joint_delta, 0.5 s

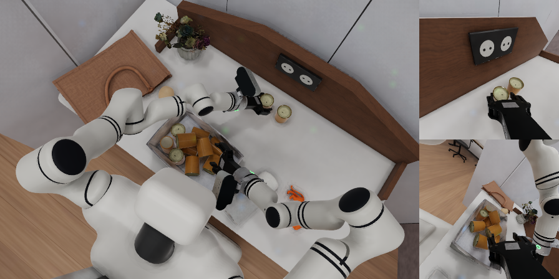R joints 84 84 -22 107 -50 -35 -84, 263 55 156, 22 73 -65, 78 27 56, 60. L joints -51 -114 121 38 -51 -18 4, 541 42 60, 62 -38 -69, -52 -85 0, 60. Camera 76 -66 1118, 22 17 -96, 59 -81 -1

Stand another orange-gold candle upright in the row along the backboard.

R582674480410621425382501 L598580477774627325393501
